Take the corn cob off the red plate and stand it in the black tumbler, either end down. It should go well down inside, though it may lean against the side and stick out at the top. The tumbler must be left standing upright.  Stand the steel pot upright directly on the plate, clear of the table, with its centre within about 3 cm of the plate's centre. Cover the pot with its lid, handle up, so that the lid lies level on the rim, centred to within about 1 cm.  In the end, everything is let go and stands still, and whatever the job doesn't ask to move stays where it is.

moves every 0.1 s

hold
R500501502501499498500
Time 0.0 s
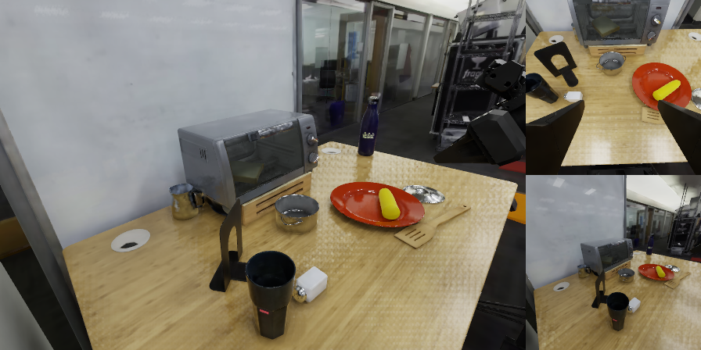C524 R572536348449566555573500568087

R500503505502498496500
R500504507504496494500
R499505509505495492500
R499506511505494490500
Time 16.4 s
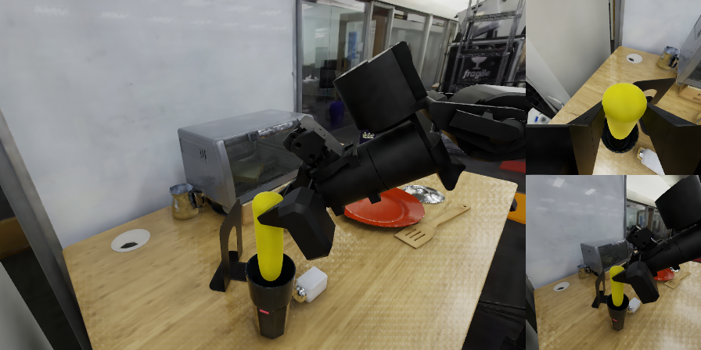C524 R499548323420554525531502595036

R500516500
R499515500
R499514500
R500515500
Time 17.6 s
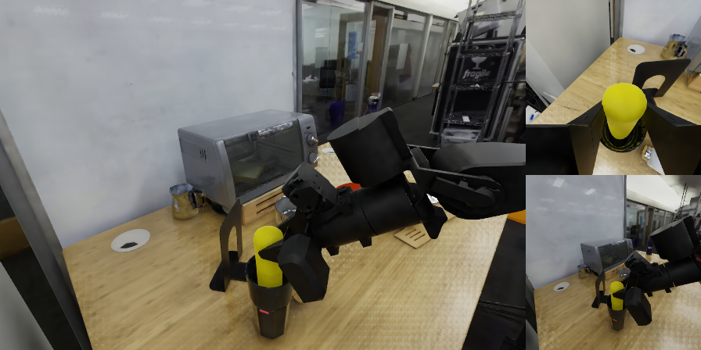C524 R499562323420554525531502595036

R500508500
R500506500
R500506500
R500505500
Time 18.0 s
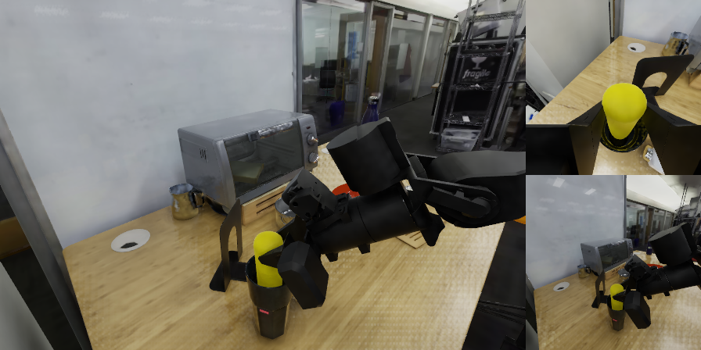C524 R499565323420554525531502595036

R500506500
R500505500
R500506500
R500506500
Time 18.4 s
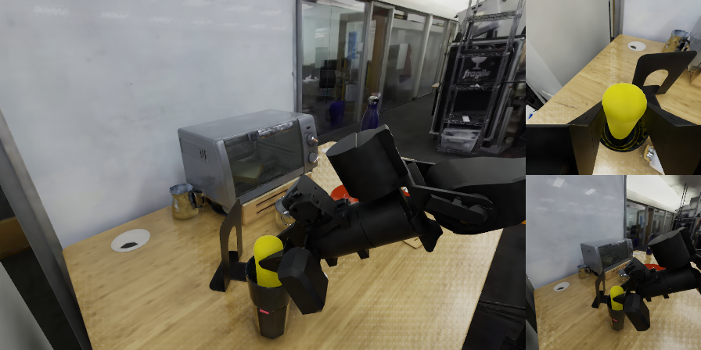C524 R499567323420554525531502595036

R500505500
R500505500
R500505500
R500506500
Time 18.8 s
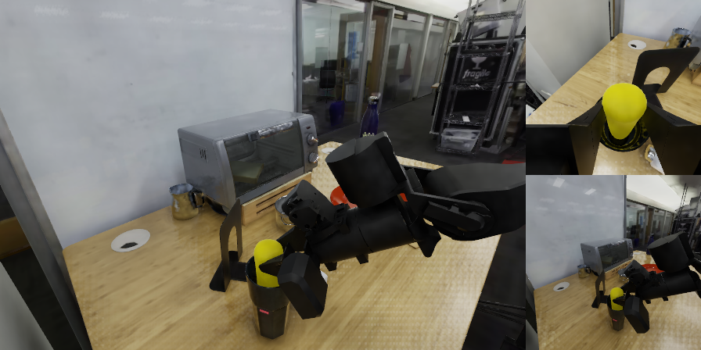C524 R499568323420554525531502595036

R500505500
R500505500
R500504500
R500503500
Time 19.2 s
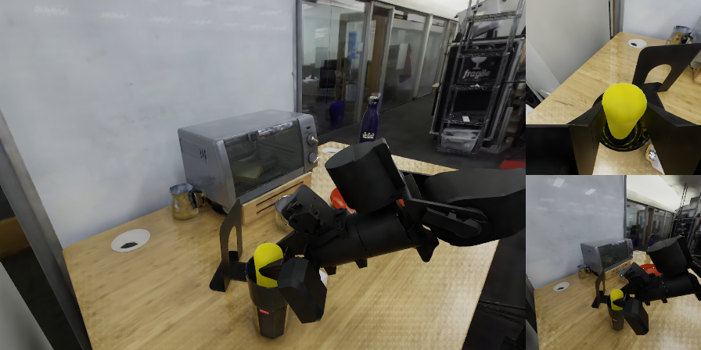C524 R498570323420554525531502595036

hold
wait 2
R500501500500500500540
R500500500501500500540
R500500500500500500540
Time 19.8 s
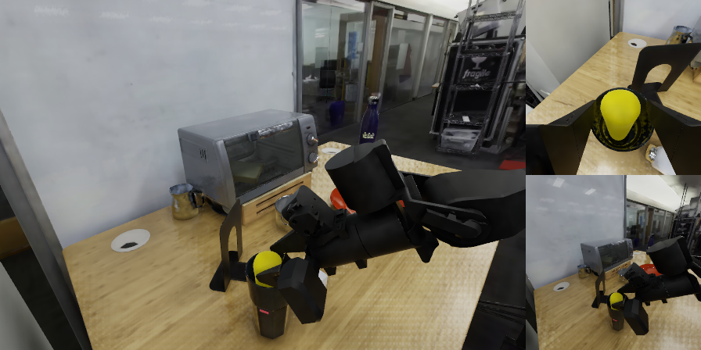C524 R498570323420554525531502595061

R500501499500499500521
R500500500500500500516
R500501499500500500510
hold
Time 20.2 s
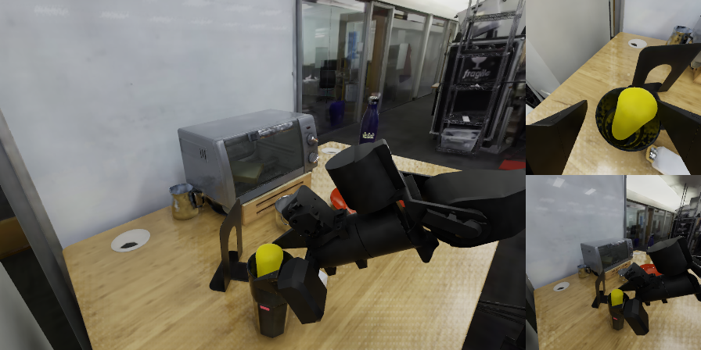C524 R498570323420554525531502595080

hold
hold
hold
R505497498
R510495497
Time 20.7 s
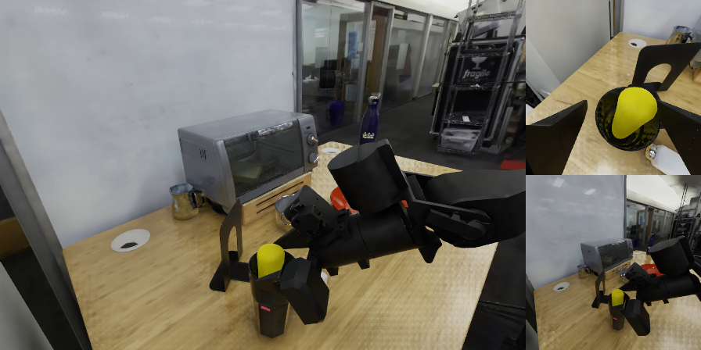C524 R500570323420554525531502595080

R513493496
R512492496
R512492496
R512491496
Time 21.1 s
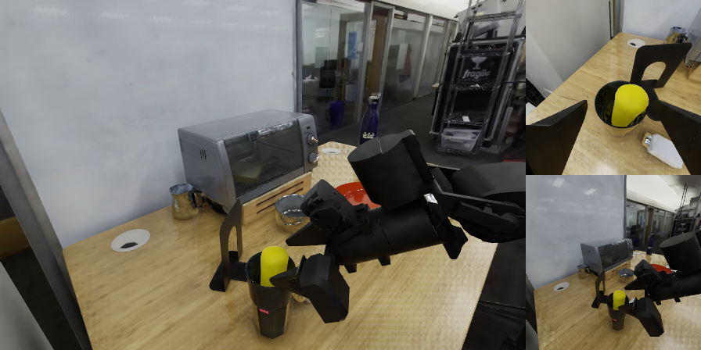C524 R505567321420554525531502595080

R509494497
R508491497500502499500
R508490497500504499500
R506491498
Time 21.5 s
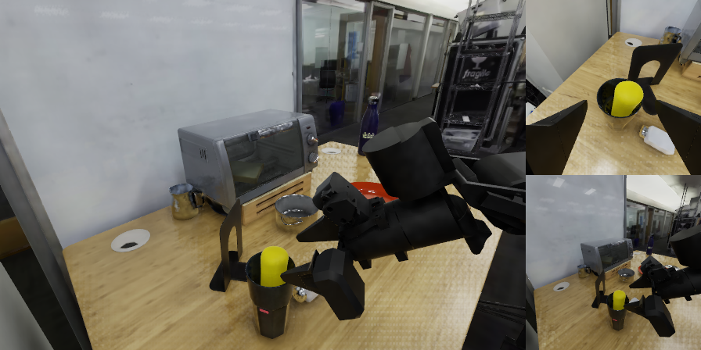C524 R508564320421555528534502594080

R504489499499504500500
R504488500499506499500
R503488500499505500500
R502488500499505499500
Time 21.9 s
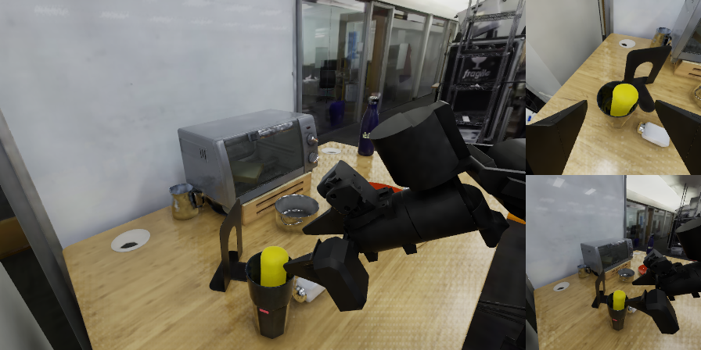C524 R509560320424556532540502592080

R501486500499507499500
R501484500499508499500
R500486500499507499500
R500491501499504499500
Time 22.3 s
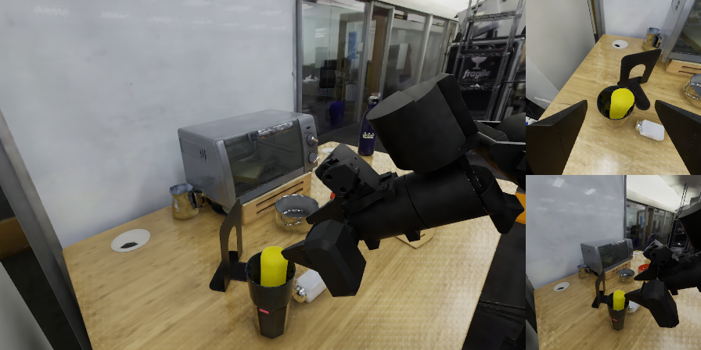C524 R510555320428558538548503587080

R500497501
hold
hold
hold
R498501511500503500500
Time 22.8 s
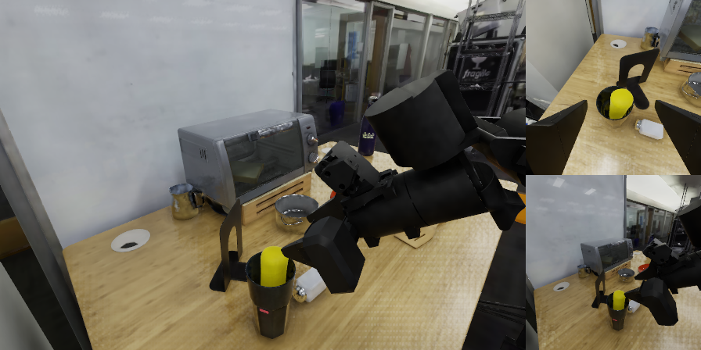C524 R510554320429559539550503587080

R497508541499509499500
R499519581499517498500
R509529616498523496500
R524539635497527496500
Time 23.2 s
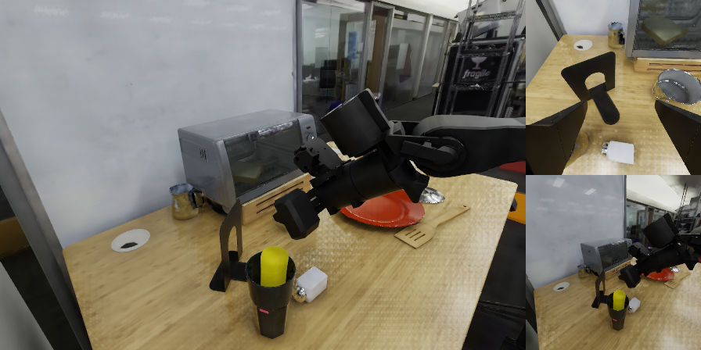C524 R511564355443562554570502572080

R542544637496528496500
R555546625496525496500
R555539598497520497500
R538525559498513499500
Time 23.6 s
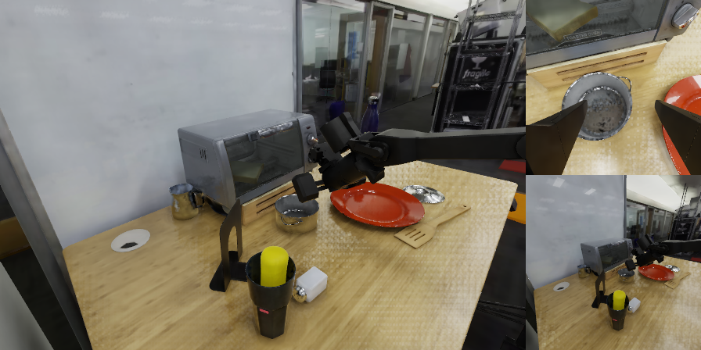C524 R532581401466568566589501545080

R515511523499505500500
R501501503
R498499499
hold
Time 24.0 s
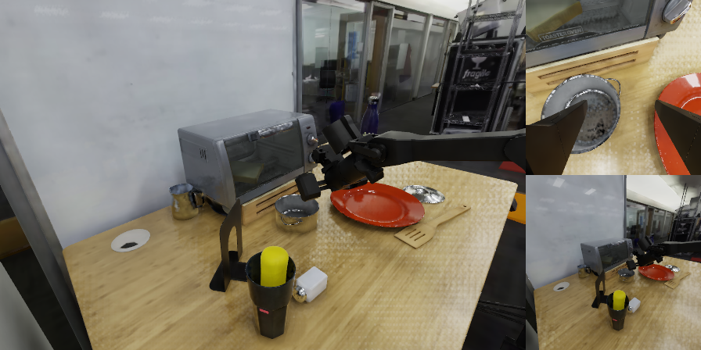C524 R533583404467568566590501543080

hold
hold
hold
R499505500500501500460
R500510502500503500460
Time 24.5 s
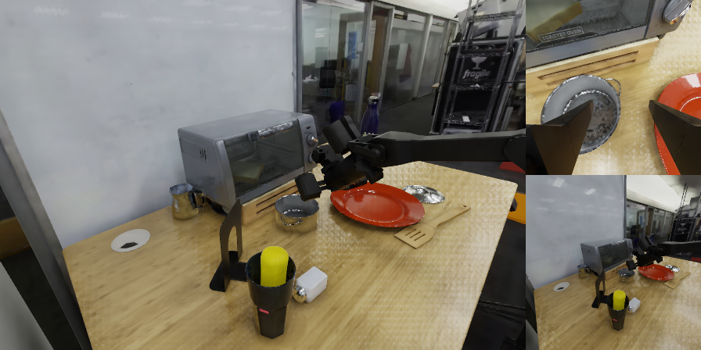C524 R533583404468568566590501543055

R499513501500503500461
R499511501500503500482
R498508501
R498507502
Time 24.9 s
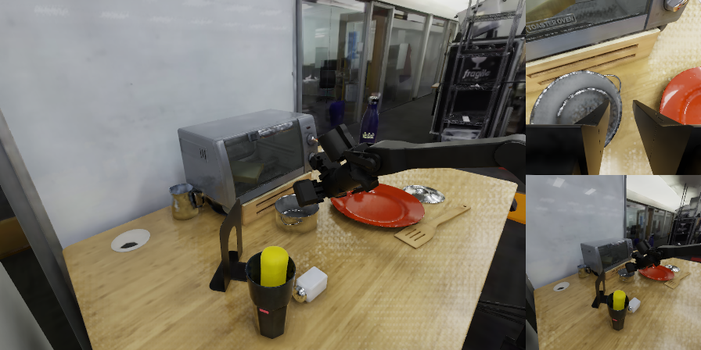C524 R533588404470568567592501540026

R499507502
R499508502
R500506502
R499504502
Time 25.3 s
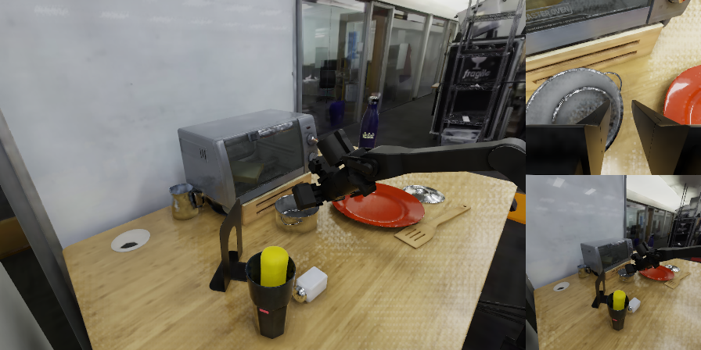C524 R532590405470568567592501540025

R499503502
R498504502
R499503502
R499503502
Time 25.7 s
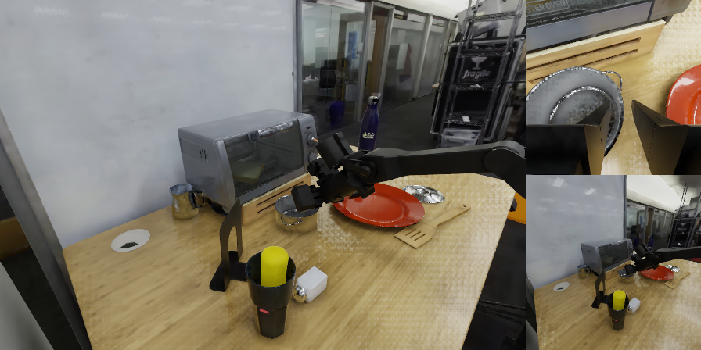C524 R532592406470568567592501539025

R499504502
R499504502
R498503501
R498503502
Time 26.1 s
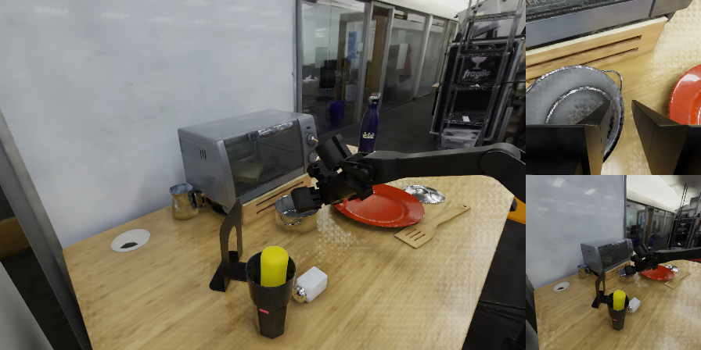C524 R532594407470568567592501539025

R499504502
R499504502
R499503501
R499503501
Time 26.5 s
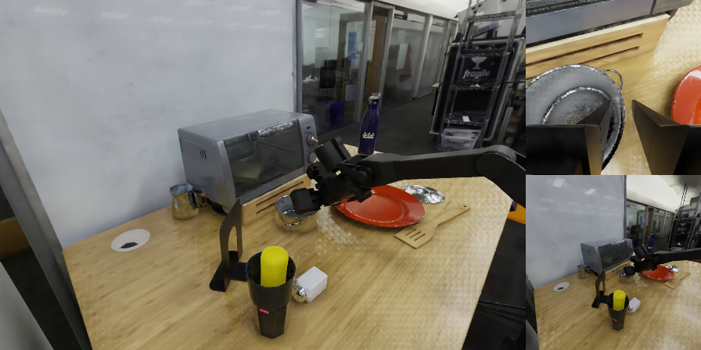C524 R531595407470568567592501539025

R500502501
hold
hold
hold
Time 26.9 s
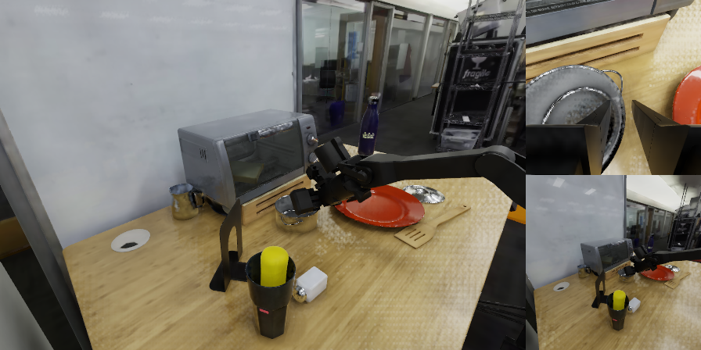C524 R531595408470568567592502539025

R500501499500501500475
R500501499500501500475
R499501500500500500489
R500501500500500500495
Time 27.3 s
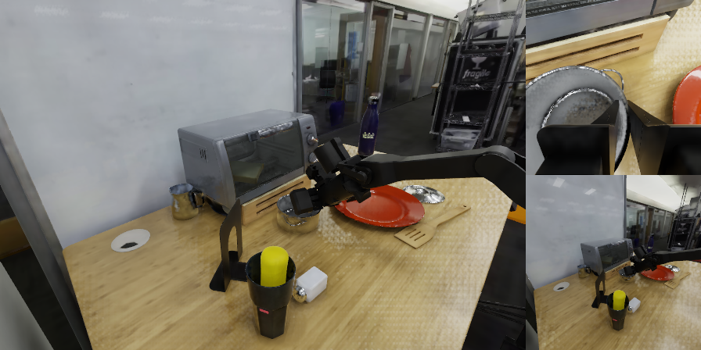C524 R531595407470567568592501539006

R500500500500500500495
R501501500500500500495
R500494500
R500489499
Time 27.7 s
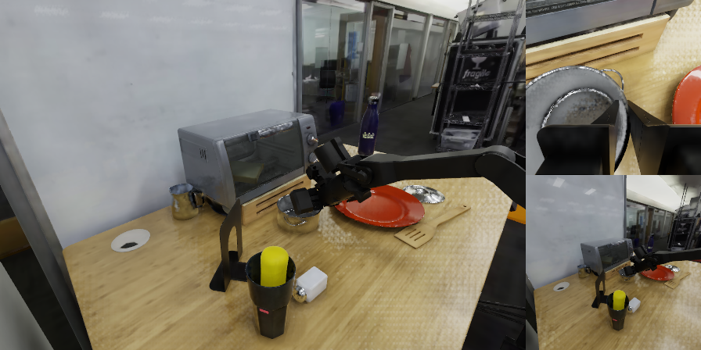C524 R531595407470568567592501539006

R500488499
R500485501
R500483501
R499486500
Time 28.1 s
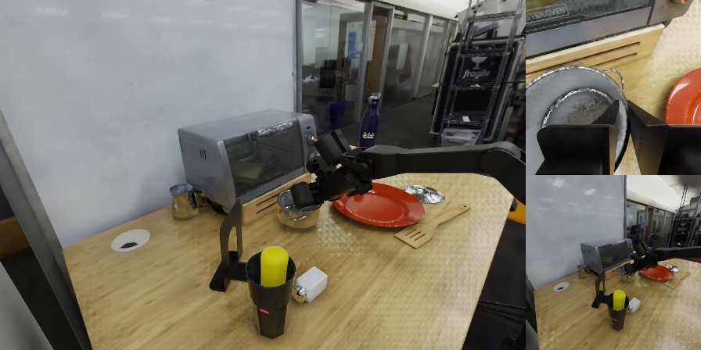C524 R532590407471568567592501539006

R499486500
R499485500
R500485500
R500490500
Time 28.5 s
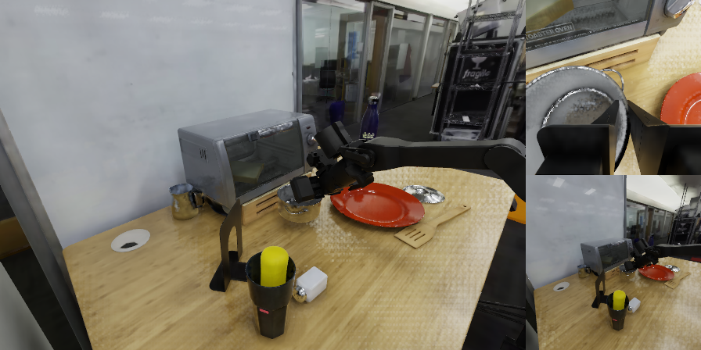C524 R532586407471568567592501539006

R500495501
R500496501
R500496501
R499496500
R499496500
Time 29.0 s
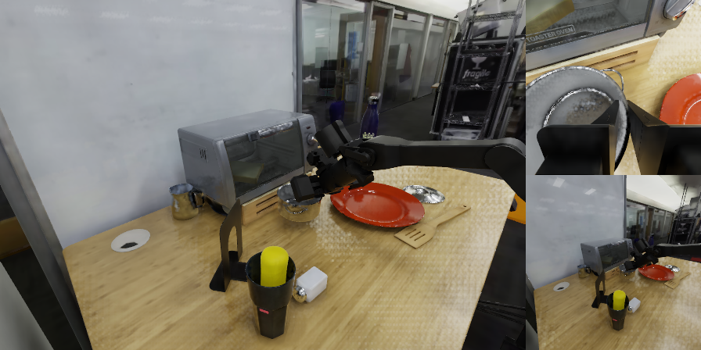C524 R532586407470568567592501539006

R500497500
hold
hold
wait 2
R508500504500502500495
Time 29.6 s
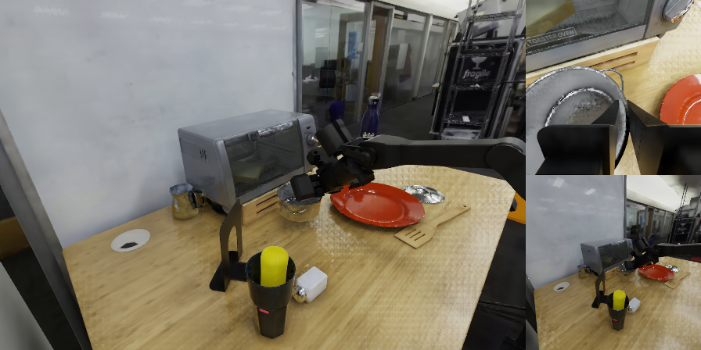C524 R532585407470568567592501539006

R531499514499506500495
R559498524499511500495
R585498528500515500495
R597499524500517500495
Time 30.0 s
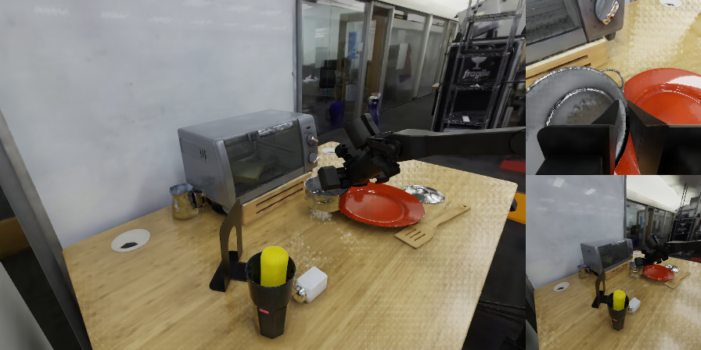C524 R557584416482568571597502524006

R600501516500518500495
R593502508499516501495
R575502501499513501495
R546501498500508500495
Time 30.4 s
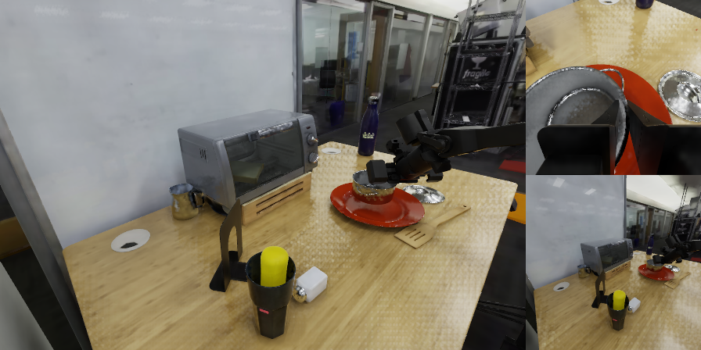C524 R592584420496569573600502503006

R518501498500503500495
R502502499
hold
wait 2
R499504499
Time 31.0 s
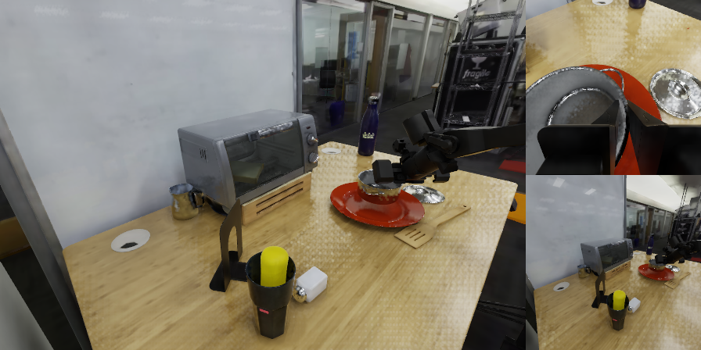C524 R594584419497568573600502502006

R499507499
R499509499
R499509500499501500495
R499507500
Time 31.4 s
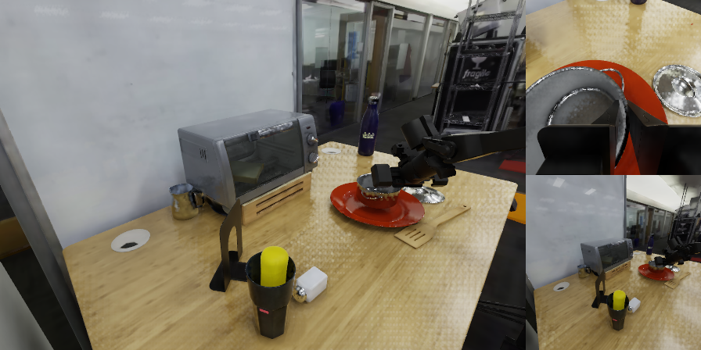C524 R593587419497569573600502502006

R500505500
R500506500
R500507500
R501505500499500501495
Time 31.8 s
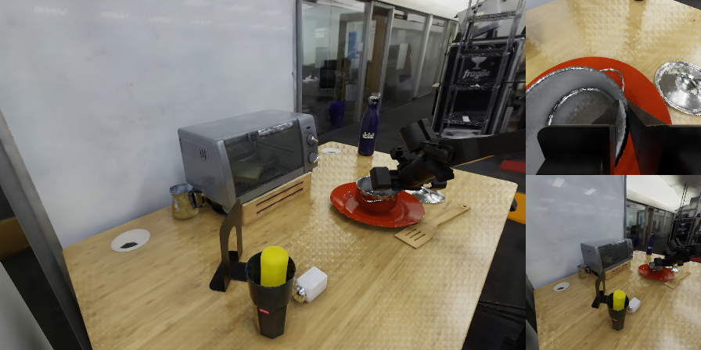C524 R593589419497569572600502502006

R501505500
R500503500
R500503500
R500504501
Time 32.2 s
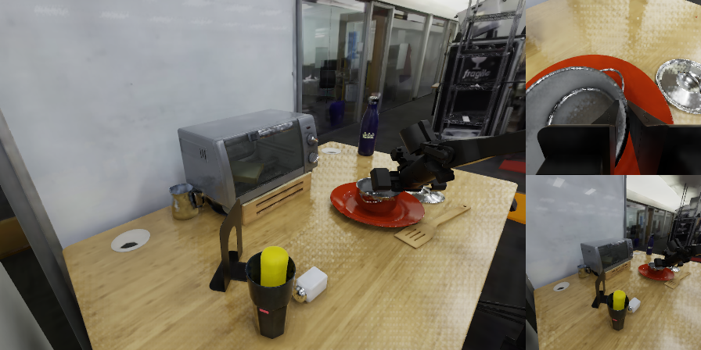C524 R593591419496569572600503502006

R500505501
R500506500
R500505500
R500506500
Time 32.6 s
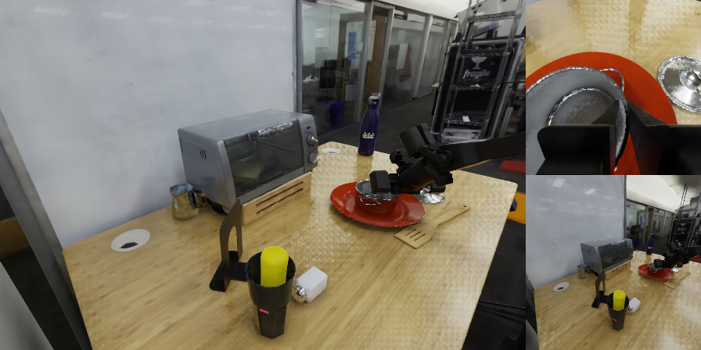C524 R593593419496570572600503502006

R500505500
R500505500
R500503500
hold
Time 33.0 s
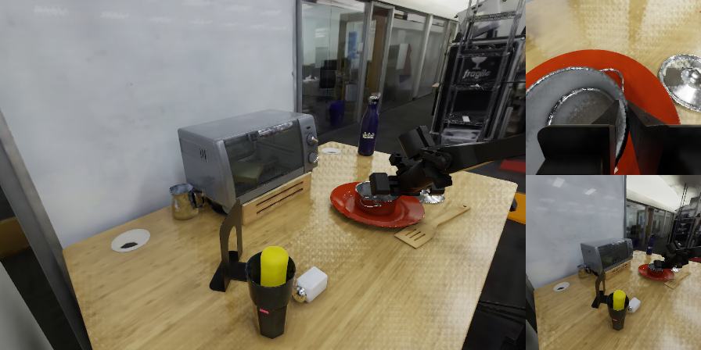C524 R593594419496570572600503502006

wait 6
R500499500500500500521
R501500500500500500521
R500501500500500500519
hold
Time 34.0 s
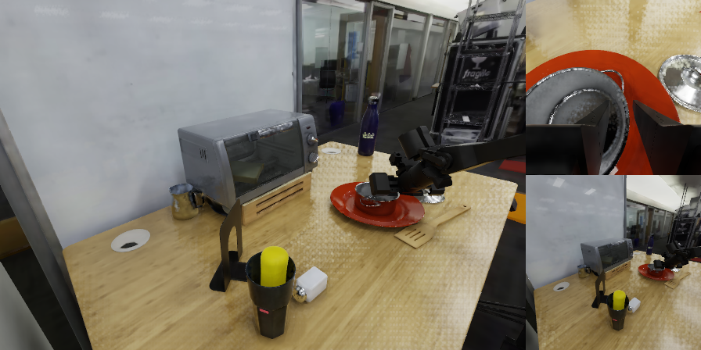C524 R593594419496569572600503502027

hold
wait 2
R500495497
R500489495
R500486494
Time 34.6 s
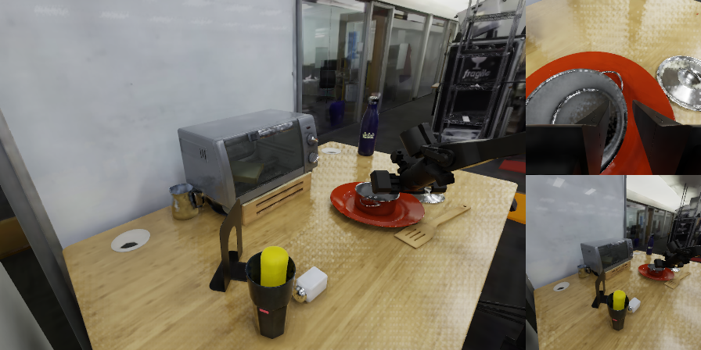C524 R593591418497569572600503502026

R500485495
R500485494
R500486494
R500486494
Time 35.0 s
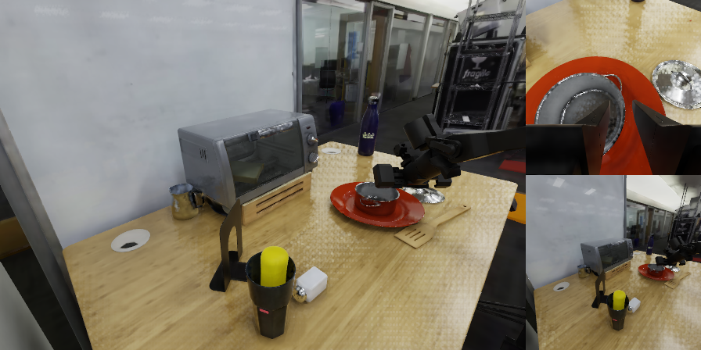C524 R593586415497569572600503502026

R500492497
R500496499
hold
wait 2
R503500504499499499500
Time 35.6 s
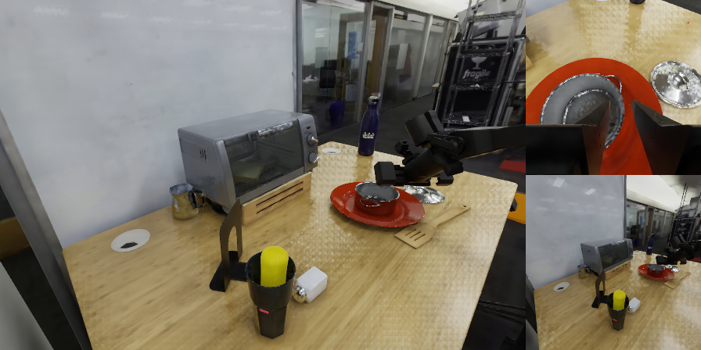C524 R593584415497570572600503502026

R511502511497495497500
R524504520494491496500
R536507526492486495500
R544508527491483495500
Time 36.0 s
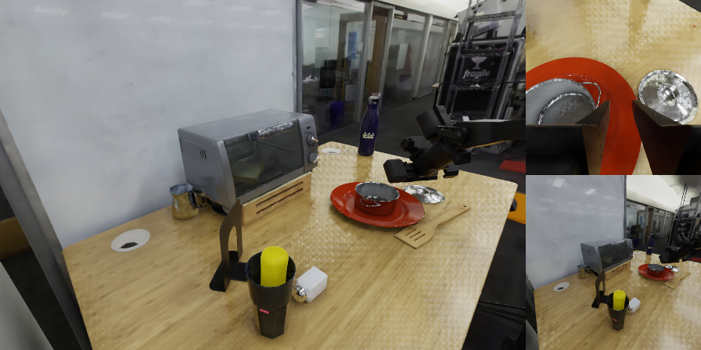C524 R604586423491576565599499515026

R550507525492482496500
R551506519494483498500
R547505513496485500500
R538504508497488501500
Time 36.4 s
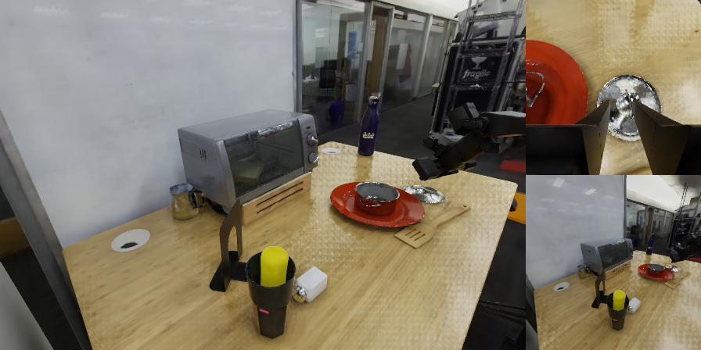C524 R624588430479581555593499537026

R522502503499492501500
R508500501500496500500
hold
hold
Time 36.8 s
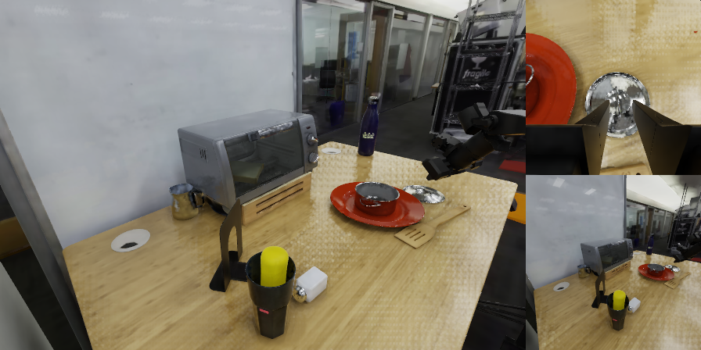C524 R627589431476581553591500541026

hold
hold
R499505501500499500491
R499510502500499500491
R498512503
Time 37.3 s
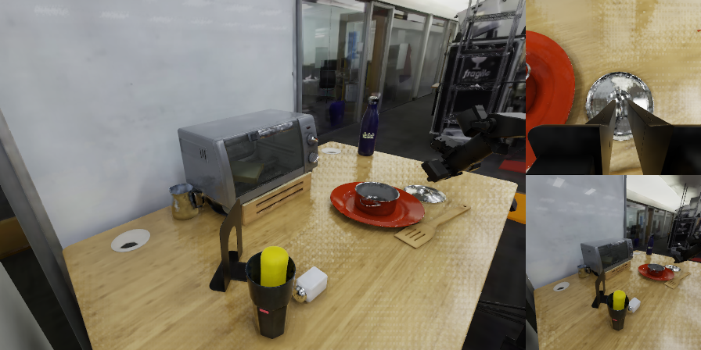C524 R627591431475581553591500542016

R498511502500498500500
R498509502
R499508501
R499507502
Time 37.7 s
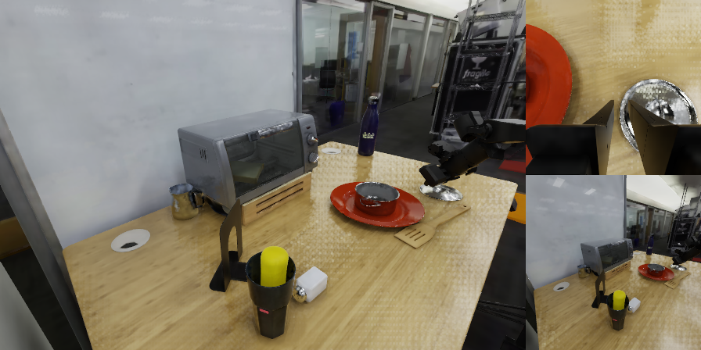C524 R627594432474581553590500544017

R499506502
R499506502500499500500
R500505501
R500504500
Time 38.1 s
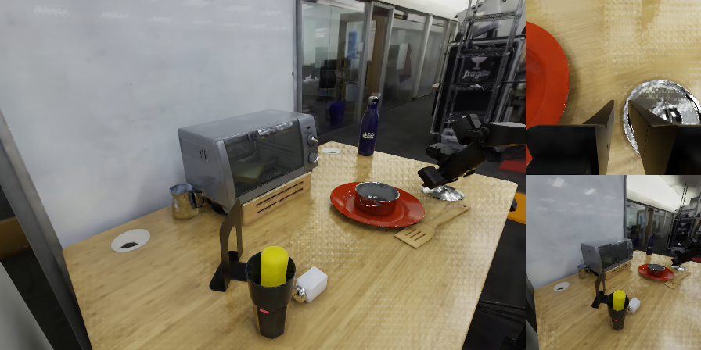C524 R626596433474581553590500544017

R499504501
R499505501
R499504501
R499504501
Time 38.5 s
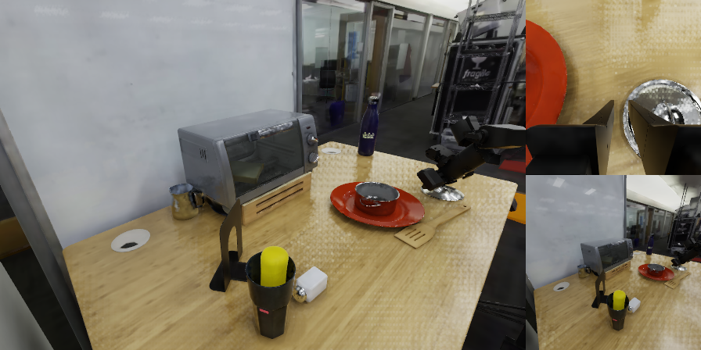C524 R626598433474581553590500544017

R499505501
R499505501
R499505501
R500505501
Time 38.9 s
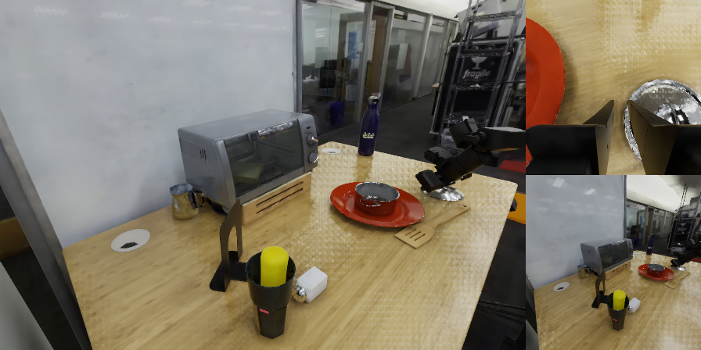C524 R626600434474581553590500545017

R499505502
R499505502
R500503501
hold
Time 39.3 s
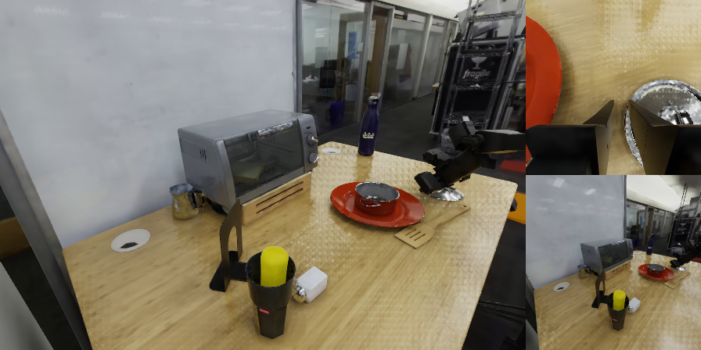C524 R625601434474581553589500545017

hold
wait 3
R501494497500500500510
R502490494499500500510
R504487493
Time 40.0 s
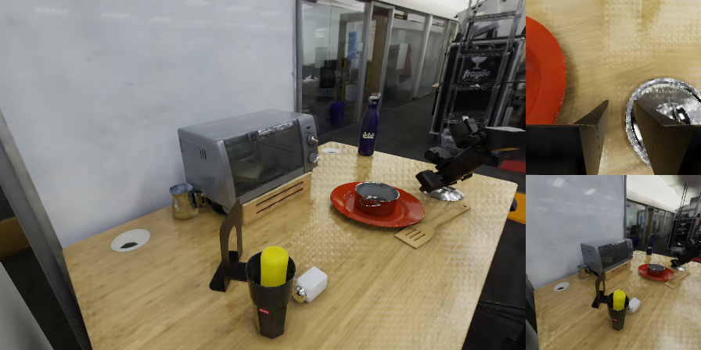C524 R626599433474581552590500544028

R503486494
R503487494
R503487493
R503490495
